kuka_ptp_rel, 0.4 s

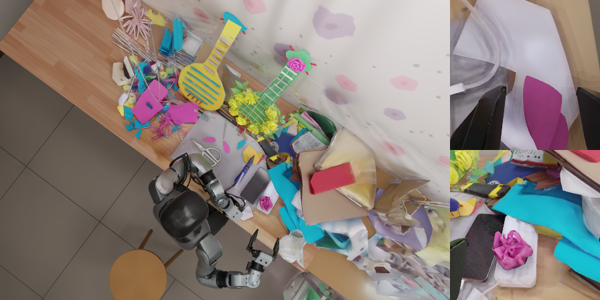R joints 19 -20 -63 -37 35 38 70, 175 -274 185, 88 40 -26, 40 -91 -6, 82. L joints -68 11 -76 -12 -74 60 27, 136 -134 25, 5 -59 -81, -100 -6 -2, 43. Camera 219 21 1373, 5 6 -100, 74 -67 0

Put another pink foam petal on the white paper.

L: PTP_REL {A1 -1.81, A2 3.02, A3 -1.28, A4 -2.62, A5 -0.47, A6 -0.53, A7 -1.33}
L: GRIP(43.1)
